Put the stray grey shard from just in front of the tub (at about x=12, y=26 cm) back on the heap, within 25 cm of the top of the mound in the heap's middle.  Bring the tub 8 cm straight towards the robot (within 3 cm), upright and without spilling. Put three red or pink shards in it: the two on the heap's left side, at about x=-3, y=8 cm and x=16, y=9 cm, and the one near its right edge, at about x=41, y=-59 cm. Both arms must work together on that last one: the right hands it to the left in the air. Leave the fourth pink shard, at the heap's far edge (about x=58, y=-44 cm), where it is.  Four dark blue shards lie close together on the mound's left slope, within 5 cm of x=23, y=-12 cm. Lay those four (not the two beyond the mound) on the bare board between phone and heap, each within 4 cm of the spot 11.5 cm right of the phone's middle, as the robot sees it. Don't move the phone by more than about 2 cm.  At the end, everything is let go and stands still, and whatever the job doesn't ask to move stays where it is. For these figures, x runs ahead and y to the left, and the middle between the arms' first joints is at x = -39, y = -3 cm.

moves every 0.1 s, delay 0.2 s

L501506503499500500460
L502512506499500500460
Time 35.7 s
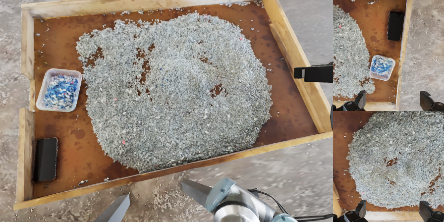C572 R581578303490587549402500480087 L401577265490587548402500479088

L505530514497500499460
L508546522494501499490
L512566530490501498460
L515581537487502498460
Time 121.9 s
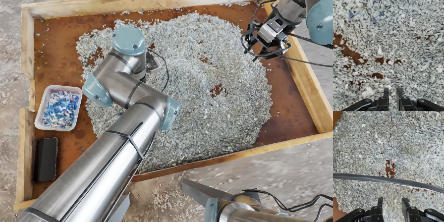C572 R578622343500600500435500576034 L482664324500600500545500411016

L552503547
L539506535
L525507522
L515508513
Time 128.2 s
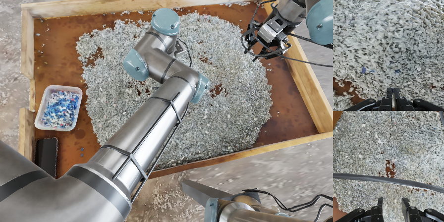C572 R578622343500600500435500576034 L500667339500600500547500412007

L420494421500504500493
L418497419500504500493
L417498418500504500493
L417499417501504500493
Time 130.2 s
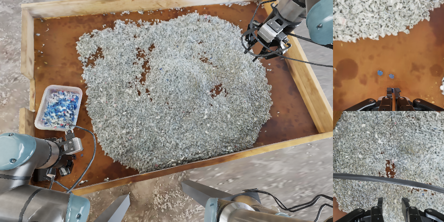C572 R578622343500600500435500576034 L420677259500600499536500407007

L500504500500500500509
L500502500500500500509
L500501500500500500508
hold
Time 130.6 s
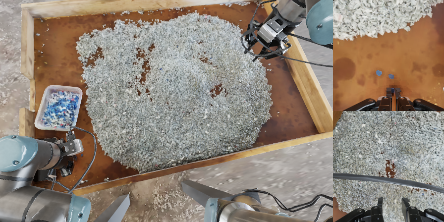C572 R578622343500600500435500576034 L420680258500600500536500407013

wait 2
L500493500
L500486500
L506471507
L513458516500501500500
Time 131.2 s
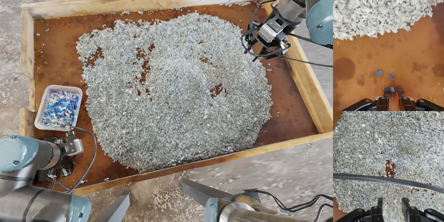C572 R578622343500600500435500576034 L420680258500600500536500407016

L529456535
L544458552500503500500
L556469567500503500500
L565479577500504500500
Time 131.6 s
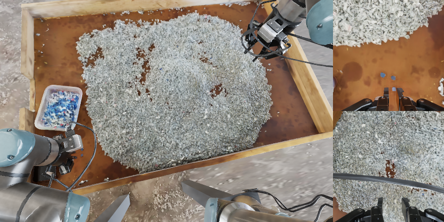C572 R578622343500600500435500576034 L423672262500600500535500406016

L570487583500504500500
L573492586500505500500
L575494588500505500500
L576496588500505500500
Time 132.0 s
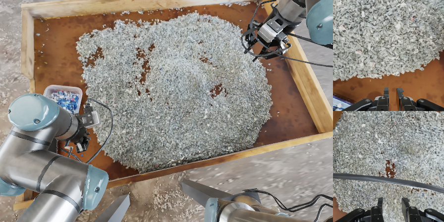C572 R578622343500600500435500576034 L437665280500600500533500405016

L576497588500505500500
L576497588500505500500
L576497588500505500500
L575497589500505500500
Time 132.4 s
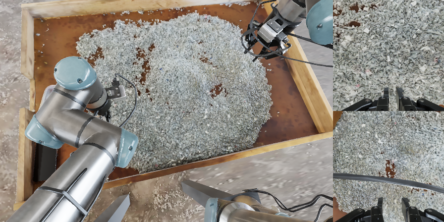C572 R578622343500600500435500576034 L454664301500600500529500404016

L575497588500505500500
L575497588500505500500
L575498588500504500500
L575498587500504500500
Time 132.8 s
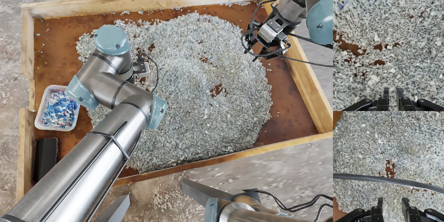C572 R578622343500600500435500576034 L472663323500600500525500403016

L568500579500503500500
L561501570
L547504553
L535506540
